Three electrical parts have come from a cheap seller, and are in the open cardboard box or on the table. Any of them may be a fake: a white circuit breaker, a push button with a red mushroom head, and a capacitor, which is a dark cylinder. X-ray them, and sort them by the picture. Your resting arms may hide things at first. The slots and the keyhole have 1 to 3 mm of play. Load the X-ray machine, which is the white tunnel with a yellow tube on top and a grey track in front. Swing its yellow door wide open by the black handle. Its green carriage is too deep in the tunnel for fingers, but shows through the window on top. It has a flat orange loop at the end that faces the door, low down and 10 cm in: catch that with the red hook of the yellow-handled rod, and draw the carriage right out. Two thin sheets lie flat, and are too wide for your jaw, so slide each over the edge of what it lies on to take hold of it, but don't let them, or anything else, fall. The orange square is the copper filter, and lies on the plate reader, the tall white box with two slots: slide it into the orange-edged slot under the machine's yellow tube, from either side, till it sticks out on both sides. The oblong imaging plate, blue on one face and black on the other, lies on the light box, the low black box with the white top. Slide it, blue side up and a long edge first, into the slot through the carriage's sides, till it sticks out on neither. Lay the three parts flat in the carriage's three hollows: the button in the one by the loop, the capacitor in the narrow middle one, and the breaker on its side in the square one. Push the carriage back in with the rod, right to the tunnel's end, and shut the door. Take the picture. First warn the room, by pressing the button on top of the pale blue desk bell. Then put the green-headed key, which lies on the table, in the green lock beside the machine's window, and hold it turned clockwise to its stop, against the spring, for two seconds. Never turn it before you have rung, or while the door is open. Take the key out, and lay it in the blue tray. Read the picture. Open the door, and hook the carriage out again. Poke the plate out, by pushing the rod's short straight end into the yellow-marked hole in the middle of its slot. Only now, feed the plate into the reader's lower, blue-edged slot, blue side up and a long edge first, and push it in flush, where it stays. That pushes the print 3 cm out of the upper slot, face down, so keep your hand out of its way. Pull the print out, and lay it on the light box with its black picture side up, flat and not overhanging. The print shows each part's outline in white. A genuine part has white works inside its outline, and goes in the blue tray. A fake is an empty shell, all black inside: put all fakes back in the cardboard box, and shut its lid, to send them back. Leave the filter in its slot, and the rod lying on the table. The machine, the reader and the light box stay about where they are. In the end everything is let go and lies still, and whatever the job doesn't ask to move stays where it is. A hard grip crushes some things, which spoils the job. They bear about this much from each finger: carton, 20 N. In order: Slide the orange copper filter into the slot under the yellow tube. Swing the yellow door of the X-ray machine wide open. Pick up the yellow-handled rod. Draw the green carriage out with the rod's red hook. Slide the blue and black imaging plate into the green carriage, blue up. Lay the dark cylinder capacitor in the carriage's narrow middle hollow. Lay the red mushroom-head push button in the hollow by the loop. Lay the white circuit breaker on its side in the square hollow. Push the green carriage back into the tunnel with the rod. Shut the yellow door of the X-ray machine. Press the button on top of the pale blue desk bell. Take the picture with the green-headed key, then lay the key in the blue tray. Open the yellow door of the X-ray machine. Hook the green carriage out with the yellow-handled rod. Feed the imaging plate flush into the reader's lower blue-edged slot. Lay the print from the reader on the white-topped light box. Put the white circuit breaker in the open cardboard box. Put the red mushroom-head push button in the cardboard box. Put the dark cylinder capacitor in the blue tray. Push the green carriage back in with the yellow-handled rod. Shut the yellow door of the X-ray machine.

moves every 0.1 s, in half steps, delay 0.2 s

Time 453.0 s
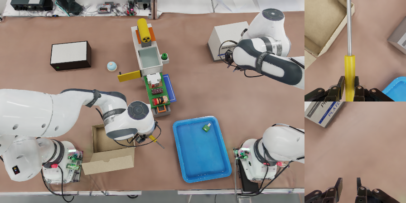C570 R601706369501600500577500437027e624594260 L499733282506600494574499567018e400598275

L611588373498580500490
L587606407498560500490
L568618434498546500490
L546608468498528498490
L532596492500518496490
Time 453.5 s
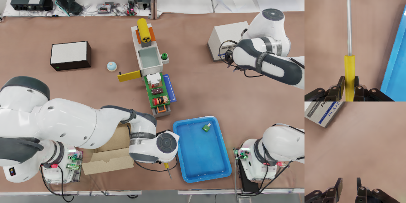C570 R601706369501600500577500437027e624594260 L515749258501600491595502530018e421608278

L522566506500512494490
L518542512502510492490e526528516
L516518510502508492490
L514506508502508492490
L512502506502504494490
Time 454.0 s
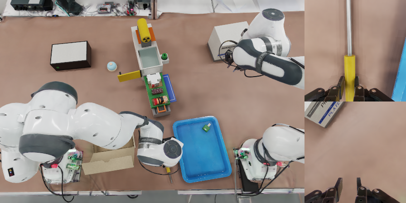C570 R601706369501600500577500437027e624594260 L518763256500600490597503524018e432618280

L510502506500504494490
L510502506500504494490
L510502506500504494490
L510502506500504494490
L510502506500504494490
L508502506500502496529
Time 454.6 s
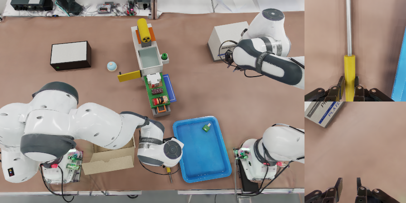C570 R601706369501600500577500437027e624594260 L518763256500600491597502523018e432618280

L504502504500500498529
L500502500500500498529
L498500496498500500519
L498496494498500500507
L498494496
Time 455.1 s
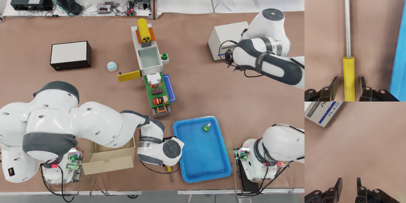C570 R601706369501600500577500437027e624594260 L520764257502600491598500522047e433619281

L498494498
L498494500
L498496502
L498496502
L498496502
L498496502
L498496502
L498496502
L498496502
L498496502
L498496502
L498496502
L496496502
L496496502
L496498500
L494498500
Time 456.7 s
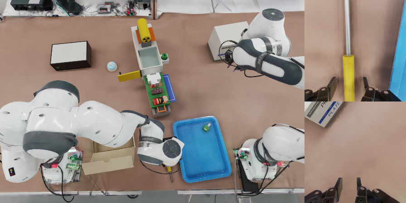C570 R601706369501600500577500437027e624594260 L520763256503599490598500522047e433619282

L494500500
L496500500
hold
hold
R494502500498504504500 L498494500
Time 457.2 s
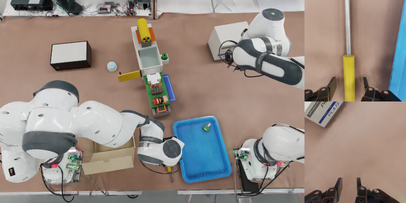C570 R600706369500600500577500437027e624594260 L520763257502600491598500522047e432618281

R490504500498506506500 L498488500
R478510498494516514500 L498472500
R468514498492524522500 L498458498
R454524498486540532500 L496438498
R444532498480550538500 L494422496
R430542498470562544500 L486402508
R418550500464570548500 L476388520
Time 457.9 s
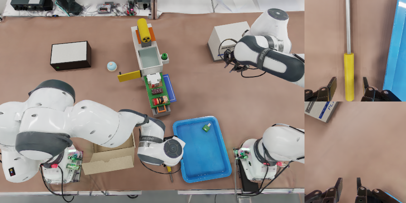C570 R594707368485599497566508425027e624593262 L520756257502600491597500523047e428614281

R408554499452578552500 L452382552500504500500
R402556501442582554500 L428384580502506500500
R400558503430584552500 L399402613504506498500
R398556503422584550500 L379418637504506498500
R396554503412580547500 L365438651504504498500
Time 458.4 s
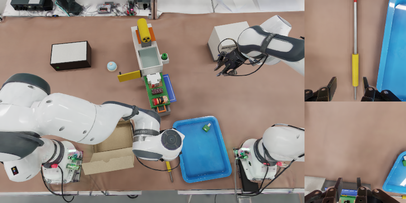C570 R579713366450586488522500403027e627593274 L513736266501600491597501522047e413604279

R394550505406576547500 L361450655504504498500
R396552507398568545500 L361458655504504498500
R398552507392562543500 L365462655504504498500
R400556509386552543500 L369460657504502496500
R402560509382546543500 L373460655504502496500
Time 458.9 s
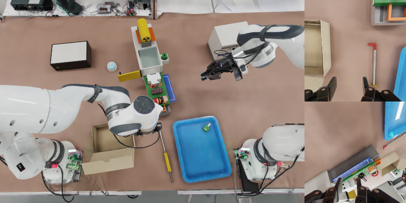C570 R561720364420556480484448416027e632598297 L488727296500600493598502521047e393595274

R404566509382536543500 L377458655
R406570511382528543500 L379456655504502496500
R410580509396520537500 L381454655
R412586509410514533500 L381454657506502498500
R422588506436508524500 L373454653506502500500e472498486
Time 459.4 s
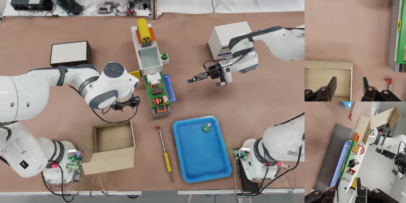C570 R545729363405518475490405472027e636614324 L463721326501600494597501523047e380592270

R426584500456504516500 L365454651508502502500e478500490
R440566498472500510500 L353452639508504502500
R452546498482498504500 L345448629508504502500
R468526500488498502500e478534520 L335448597508506502500
R478514500490498500500e482518510 L328448567508506502500
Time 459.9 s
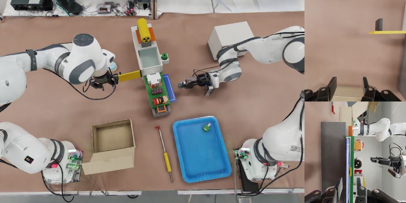C570 R535743363403500477500400496027e638633341 L437714351501600495597500525047e374592266

R486510498490498498500 L330450525508506502500
R490510494490498498500 L332456489508506502500
R494510494490500498500 L356462465508506502500
R494510492490500498500 L380468455510508502500
R494510492490498498500 L416474464510508502500
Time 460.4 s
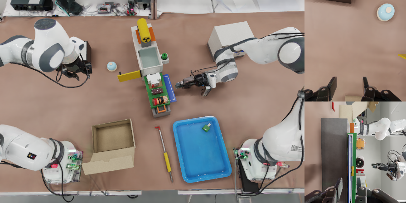C570 R533743364403500477501400496027e636636342 L406708357501600496597500525047e367593257

R494508492494498500500 L442480478508508502500
R496506494 L466484494508506502500
R498504500 L478488506506506502500
R500504504 L484490512506506504500
R502502504 L486492516504506504500
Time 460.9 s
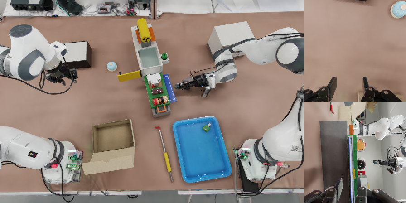C570 R532744362403500476500400500027e635636342 L396705350502600498597499525047e361597244

R502500504 L486490516504506504500
L488490516504506504500
L490490516504504502500
L494490514
L496492512
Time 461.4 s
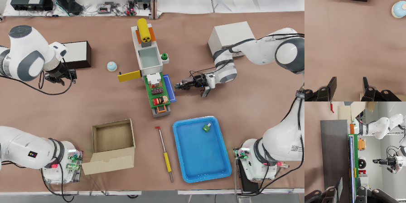C570 R532745363403500476500400500027e635637343 L395705350500600498597500523047e361597243

L500494508
L500498504
hold
hold
hold
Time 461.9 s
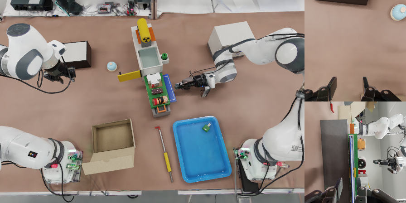C570 R532744363403499476501400500027e635637343 L394704352500600499598500522047e361597243

R498498498
R494498496
R484498494
R476496492
R466498490
R460500490
R456506490
R454510490
R456512492
R460514494
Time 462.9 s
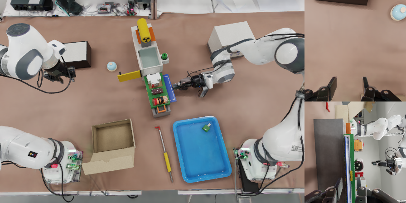C570 R527742361403498475502400501027e634637343 L394704352500600499598500522047e361597243

R468514498
R474514500
R480512502
R484512504
R486512504
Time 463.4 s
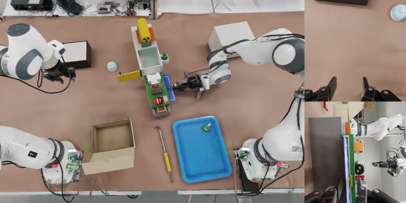C570 R523743360403498475502400501027e632637343 L394704352500600499598500522047e361597243

R486512504
R486512502
R488510500
R490508500
R496504500
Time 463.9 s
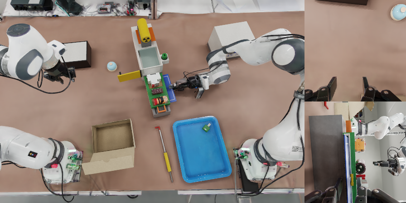C570 R522743360403499476501400501027e631638343 L394704352500600500598500522047e361597243

R500502502500502500474
R502500502500502500474
R504500500500500500474
R504498500500500500489
hold
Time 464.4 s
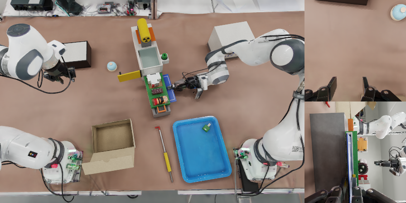C570 R521744360403500476500400500004e631638343 L394704352500600500598500522047e361597243

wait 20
R502498498
R506498500
R512498500
R518498502
R522498502
R528498504
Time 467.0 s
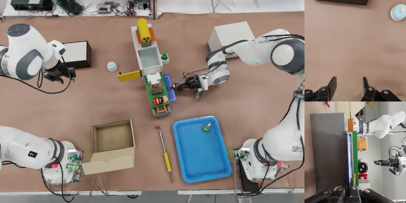C570 R522744361403500477500400501003e631638343 L394704352500600500598500522047e361597243

R530498504
R536498504
R538498504
R540498504
R542500502
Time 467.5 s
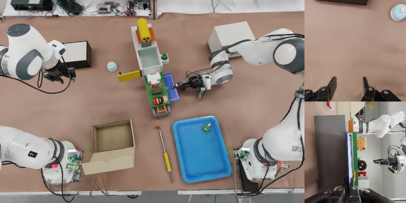C570 R527744362403499478501400501003e634637343 L394704352500600500598500522047e361597243

R542500502
R542500500
R544498500
R544498500
R544498500
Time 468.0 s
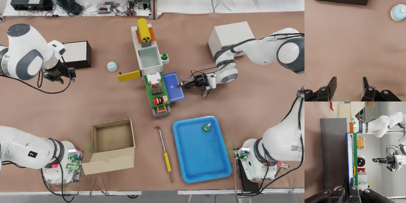C570 R535744365402499478501400500003e637637343 L394704352500600500598500522047e361597243

R544498498
R534498496498494498497
R526498494498494498497
R514498490496494498497
R506498488496494498497
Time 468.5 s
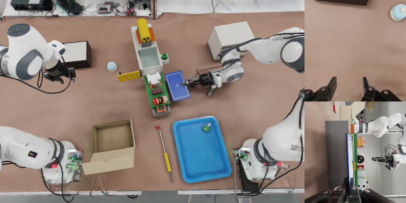C570 R542744367402499479501400499003e640636342 L394704352500600500598500522047e361597243

R504496480496494498497
R504494474496494498497
R506488460496494498497
R510482450498494498497
R516470442498496498497
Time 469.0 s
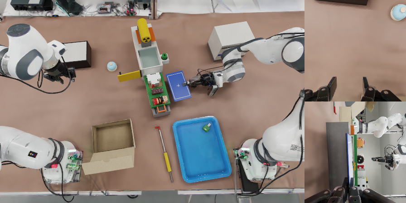C570 R543744365402499479501400500003e641634341 L394704352500600500598500522047e361597243

R522460440500500500497
R542452454500512500497
R560450468498524500497
R592458499496546500497
R618466521494564500497
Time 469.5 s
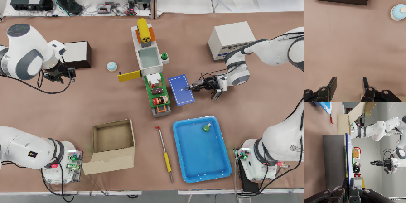C570 R548739357402499480500400501003e644628337 L394704352500600500598500522047e361597243

R642480539494578500497
R658490551494586500497
R664498559494590502497
R664502563494590502497
R662506567496590502497
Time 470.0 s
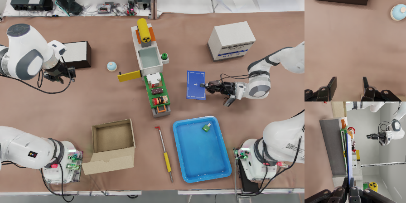C570 R574737364403500526502400505003e656620328 L394704352500600500598500522047e361597243

R660508569498590502497
R660510571500590500497
R660514571500590498497
R656520571502588496497
R652524571504584494497
